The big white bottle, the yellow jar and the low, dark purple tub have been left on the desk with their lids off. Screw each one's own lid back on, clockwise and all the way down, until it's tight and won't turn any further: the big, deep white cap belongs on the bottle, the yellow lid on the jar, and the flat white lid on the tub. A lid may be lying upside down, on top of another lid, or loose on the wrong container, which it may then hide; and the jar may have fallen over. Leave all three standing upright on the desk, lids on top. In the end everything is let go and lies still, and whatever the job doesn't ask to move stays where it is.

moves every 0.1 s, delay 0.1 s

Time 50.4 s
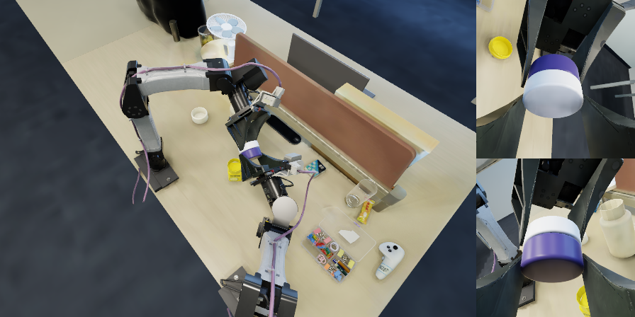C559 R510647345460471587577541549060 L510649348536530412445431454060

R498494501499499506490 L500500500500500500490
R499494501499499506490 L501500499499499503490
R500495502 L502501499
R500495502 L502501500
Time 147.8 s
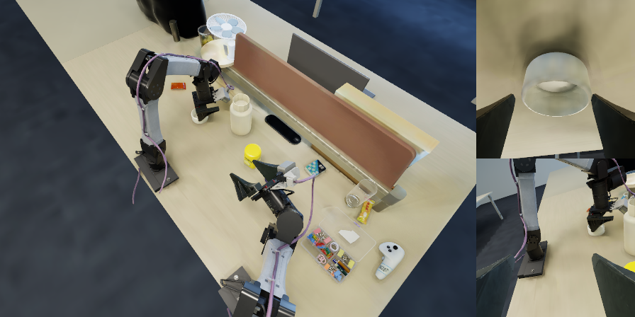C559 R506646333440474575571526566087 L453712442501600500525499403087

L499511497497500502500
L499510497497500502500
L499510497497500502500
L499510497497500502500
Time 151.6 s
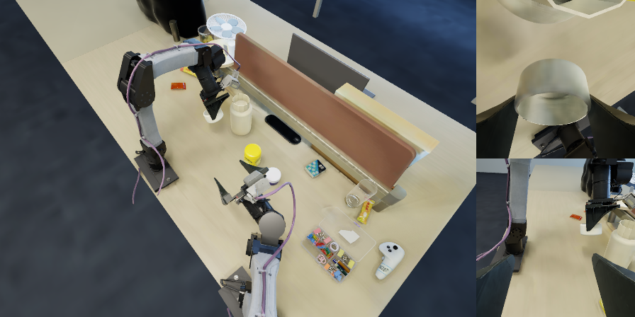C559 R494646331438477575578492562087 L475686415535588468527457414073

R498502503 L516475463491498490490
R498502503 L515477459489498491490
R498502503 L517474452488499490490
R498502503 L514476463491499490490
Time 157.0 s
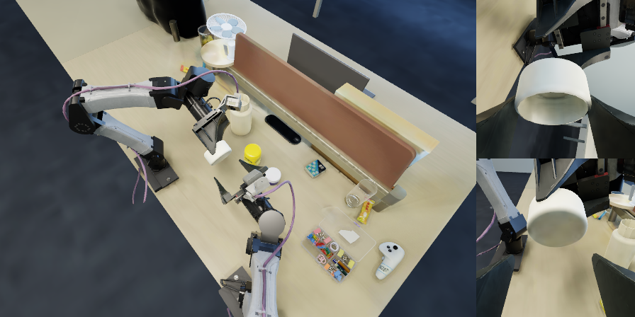C559 R494647332437478575578492563087 L486649343559527424490409460073

L498498499
L499499499
L499499499
R498498503 L499499499
R497496506 L499499499
R498496506 L499499499
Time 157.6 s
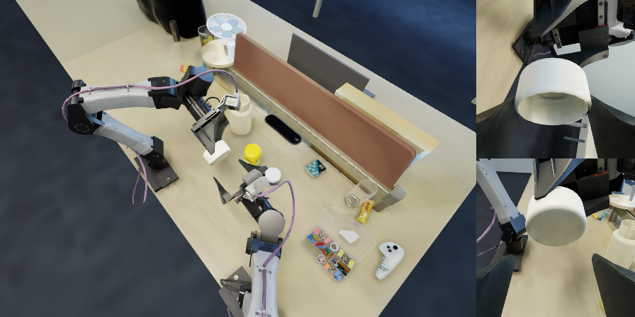C559 R493646332437477574577492563087 L486648342559526424490409461073

R500498507500501501500
R499499508
R498498509
R499496507
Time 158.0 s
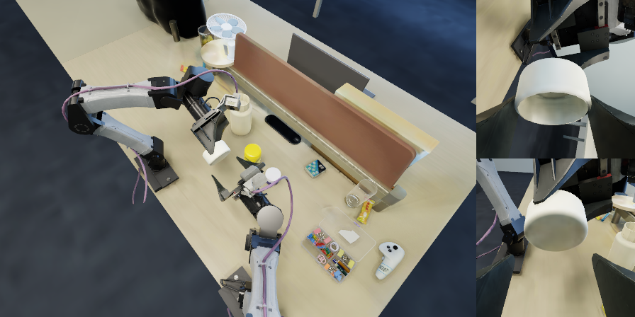C559 R492646334436478573576492564087 L486648342559526423490408461073

R500496507
R500498508
R501498506
R502499504
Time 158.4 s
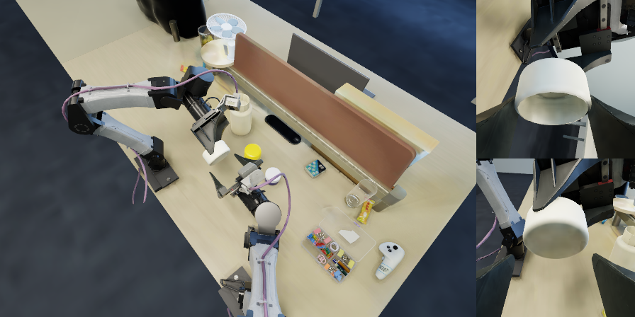C559 R491645336436477573576491564087 L485648342558526423489408461073

R503500503
R502501503
R502501503
R502501502
R503500502
R502500502
R502500502
R502500502
R503500502
R503500502
R502500502
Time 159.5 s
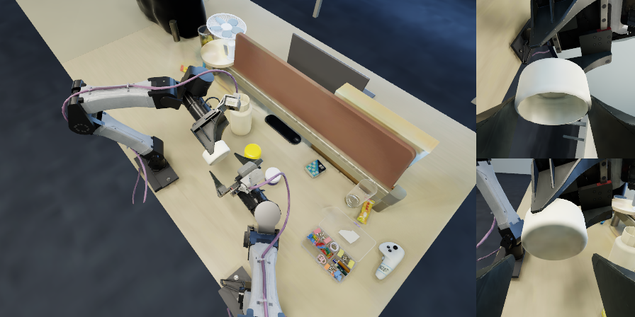C559 R491644336436477573577491564087 L485648342558526423490408461073

R502500502
R502500502
R502501501
R502501501
R502501501
R501501501
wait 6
R497499503
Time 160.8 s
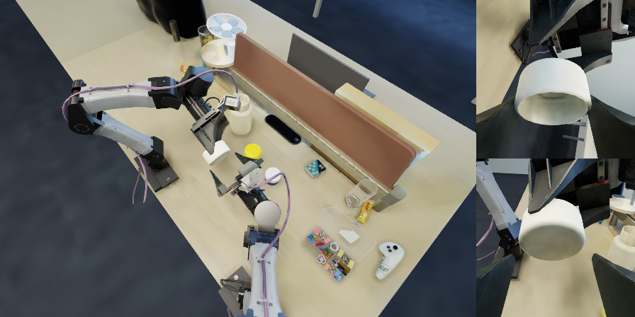C559 R491645336437477574577492563087 L486648342558526423490408461073

R493497507
R491495511
R492495512
R494496511
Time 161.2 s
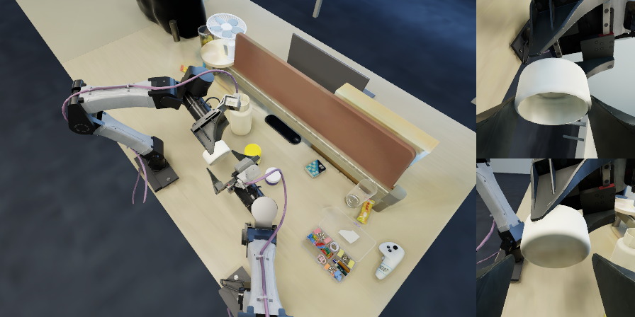C559 R488644338436477574577492564087 L486648342558526423490408461073

R497498508
R498498507
R497498507
R496498508
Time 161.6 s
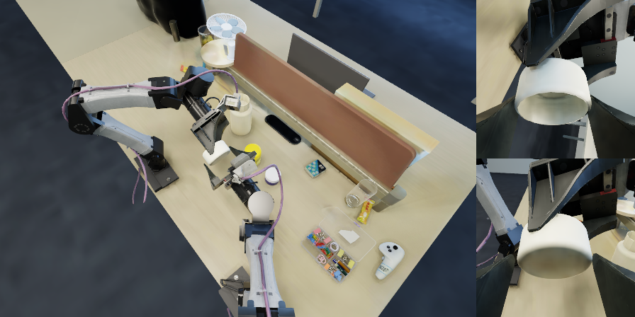C559 R486643341437477574577492563087 L486648342558526423490408461073

R496498507
R497499507
R498499505
R500500503
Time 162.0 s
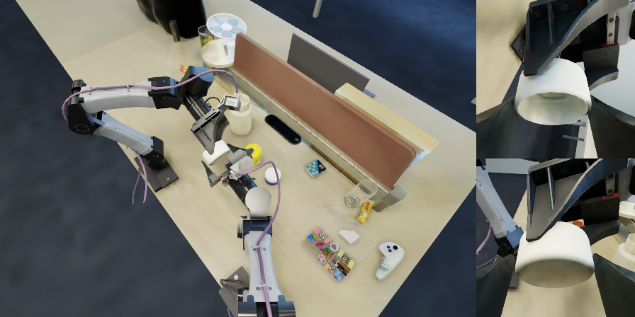C559 R485642343437477574577492563087 L486648342558526423490408461073

hold
hold
hold
R500500501500500500460
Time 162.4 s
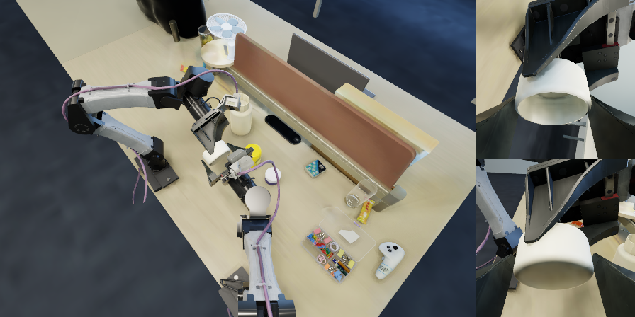C559 R485642343437477574577492563087 L486648342558526423490408461073

R500500501500500500460
R500500500500500500460
R500500500500500500460
R500500500500500500460
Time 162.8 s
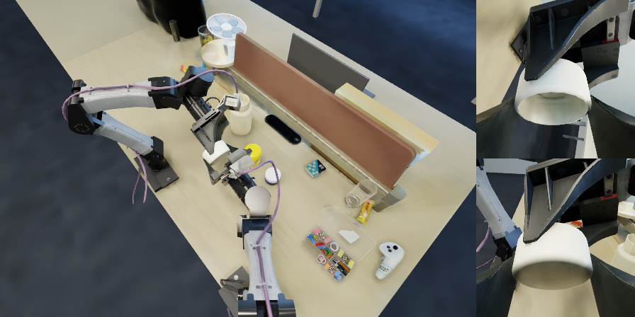C559 R485642344437477574577492563075 L485648342558526423490408462073

L500499500500500500515
L500500500500500500515
L500499500500500500514
hold
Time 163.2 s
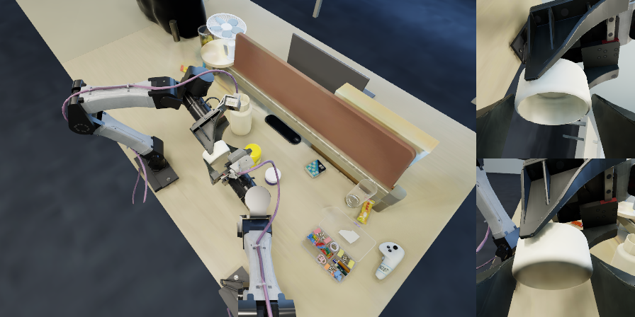C559 R485642344437477575578492563075 L485648342558526423490408462086

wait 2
L497498504
L494497509
R500506502496500497490 L488493516
R500512504492500494490 L484489521501501496500
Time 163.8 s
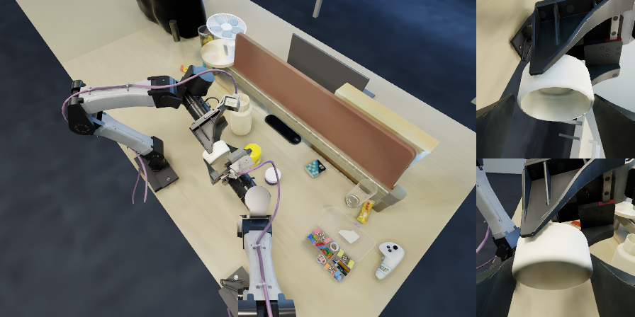C559 R485643344437478575578492563075 L484649343558528423495407462087

R500518504489501490490 L483485524502503493500
R501521504488500487490 L483482524503504490500
R501519502489500485490 L497488530511503489500
R501514503491499483490 L511495534519503489500
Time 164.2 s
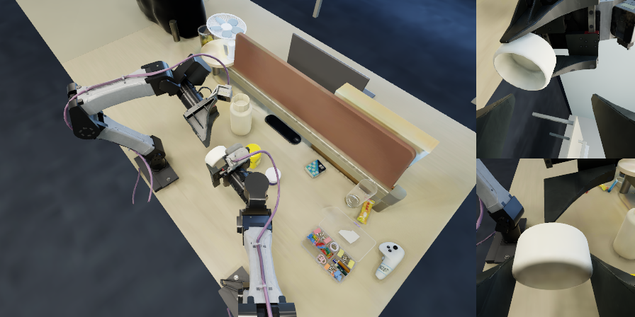C559 R485654346437502578578500563075 L478645352558531425502407464087

R501505502497499488490 L514499526518503488500
R503505504497499487490 L518509527522503491500
R503516505491500487490 L520514529524502496500
R502514505493500489490 L518513525520501497500
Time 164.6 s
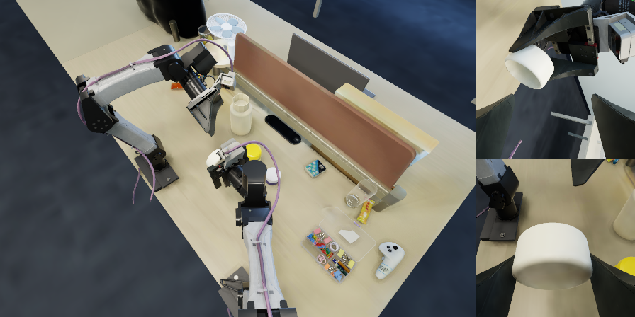C559 R486660346438521575577498564075 L482644360558539429497413450087

R503513506493500489490 L517515530521501499500
R504516505490499488490 L515514535523501500500
R504512506493499490490 L515511532520501499500
R504513506493499489490 L512514537521501500500
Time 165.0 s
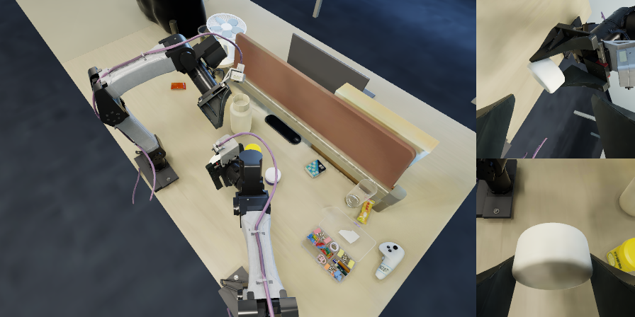C559 R486666347441538571577499564075 L488647368557550435497422437087

R504515504491499488490 L508513541522502502500
R503513504492499490490 L508511540521502501500
R505514504492499489490 L508514543521503501500
R506516503490499489490 L507516545522504502500
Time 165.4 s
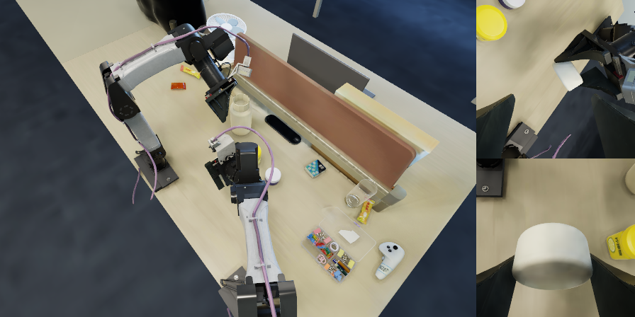C559 R488672347447555564576498565075 L492649380555564446498437423087

R505515503491499489490 L506515543520504502500
R505517503490498489490 L506517544521504504500
R506519502489498488490 L506516546522504504500
R505516503491498490490 L506515543520504504500
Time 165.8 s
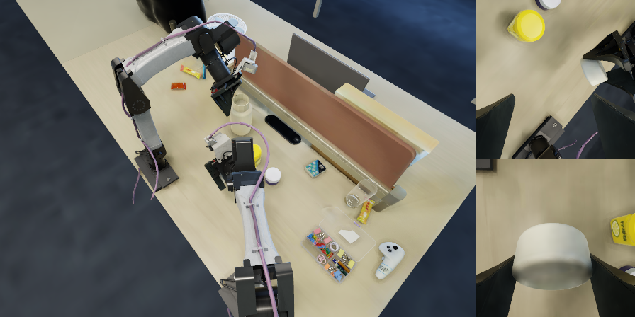C559 R490678347454571554575499566075 L495653393551575457497452412087

R506518503490499489490 L505514545521504505500
R507519502488499488490 L505513547522504506500
R506516503490499490490 L504510541520503505500
R507518503489499489490 L503510543520504506500
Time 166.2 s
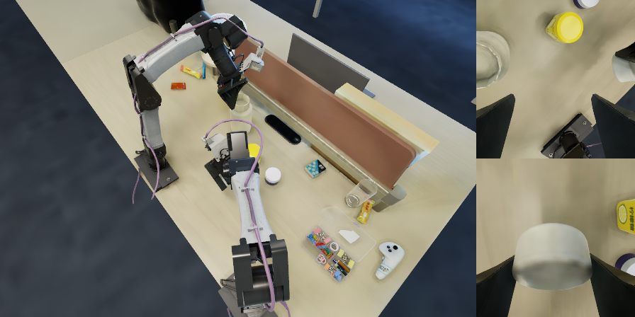C559 R491685347463583542574499567075 L498655405547583471495470405087

R507518502487499488490 L503509547522504508500
R505515504490499491490 L502508541518504507500
R506517504489499490490 L501514540518503508500
R508518502486499488490 L501516540518504508500
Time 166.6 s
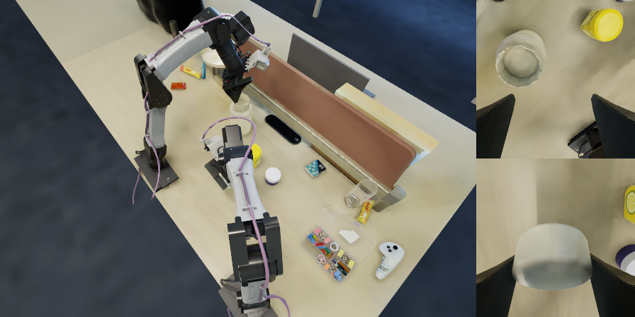C559 R493690347473592528574501568075 L501656416542590485493487401087

R508522503483498486490 L502520534515503506500
R508525503482498485490 L503524526512502505500
R509531503483498485490 L497520515507501505500
R509533503485498486490 L492514508503501505500
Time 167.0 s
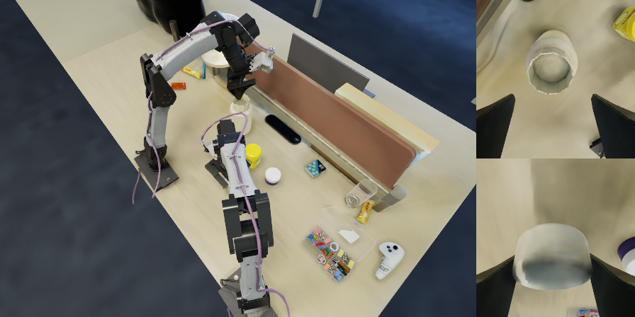C559 R495697347487599508573504569075 L504661425539592497491500400087

R507527501489498490490 L494506505502501503500
R505524501494499494490 L495504504
R503520501498499497490 L495504503
R501519500 L495504503
